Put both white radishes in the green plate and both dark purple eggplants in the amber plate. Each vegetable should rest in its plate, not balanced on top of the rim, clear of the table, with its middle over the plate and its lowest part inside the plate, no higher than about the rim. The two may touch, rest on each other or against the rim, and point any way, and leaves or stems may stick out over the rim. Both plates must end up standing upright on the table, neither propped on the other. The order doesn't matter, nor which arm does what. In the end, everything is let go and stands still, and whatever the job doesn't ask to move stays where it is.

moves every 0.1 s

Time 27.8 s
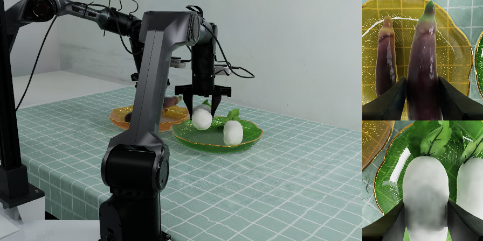C517 R515580530502598521600500491047 L482579563520596517571498430039

R500507500 L497508497
R500517500498501500490 L496518495
R500527500497501501490 L495526494501501500490
R500531500497501501490 L496527496
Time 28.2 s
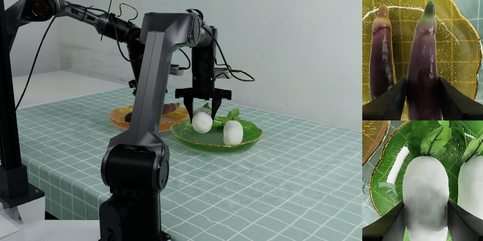C517 R515583529502598519599500490047 L480585561520596518571499429039

R499532500497500501490 L498525498
R499525500 L500518500
R499519500 L500516501
R499513501500500500518 L500513500499500500518
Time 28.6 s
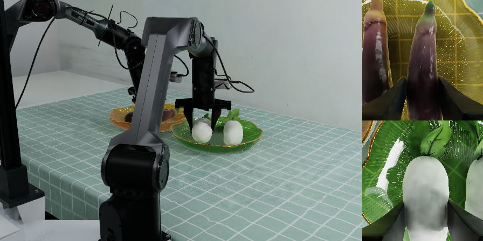C517 R515589529501599517599500490048 L480589561521596519570498429040

R499510501500500500518 L500510500499500501518
R499508500500500500514 L499507500499500501514
R499507500 L499506500
R499498498 L496497498
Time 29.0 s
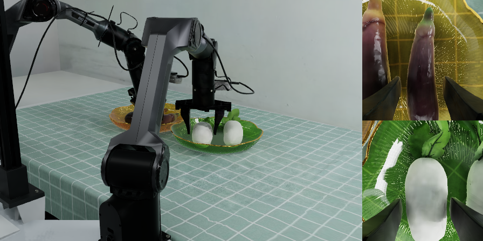C517 R515590529502598517599500489063 L480590561522596519570498429055

R499487496 L494487496
R497463488503500499507 L487462491499500500511
R496441481505500498507 L481440487499500498511
R493437475507500497528 L476436486498501496533
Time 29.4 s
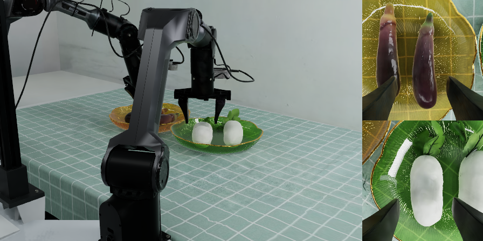C517 R514578527503598522599499490076 L477577559524595519570497429072

R491445470506500497525 L473443487498501496528
R492465473504500498520 L476462490497501498524
R493479479502500498509 L479478493497500500511
R496490488501500499505 L486492497497500501505
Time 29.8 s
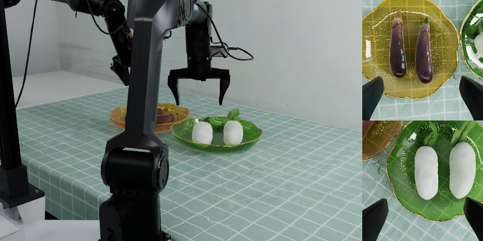C517 R513567519506596526599497489102 L472564556529594518569493428102

R498495495 L491498498
R499497499 L495501498
R499498499 L496501498
R499497500 L496500499
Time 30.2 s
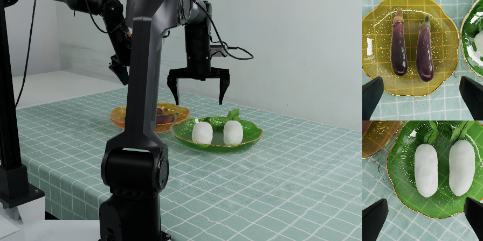C517 R512566518506596526599497489102 L471563556529594518569493428102

R499497500 L496501499
R499497500 L497500499
R499498500 L498500499
hold
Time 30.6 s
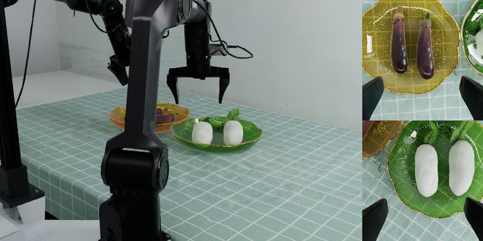C517 R512565518506596527599497489102 L470563556528595516569492428102

hold
hold
hold
hold
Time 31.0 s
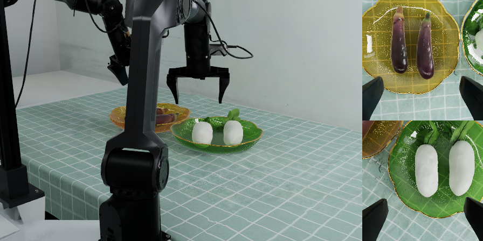C517 R512565518506596527599497489102 L470563556528595516569492428102

hold
hold
hold
hold
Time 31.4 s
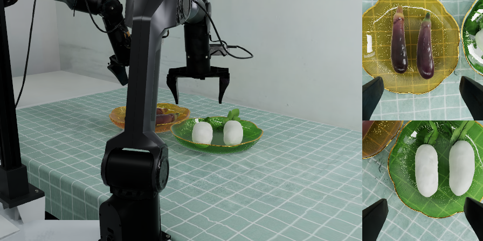C517 R512565518506596527599497489102 L470563556527595516569492428102

hold
hold
hold
hold
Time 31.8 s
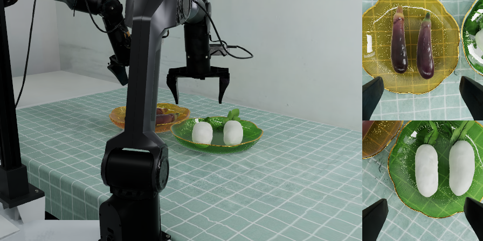C517 R512565518506596527599497489102 L470563556527595516569492428102

done
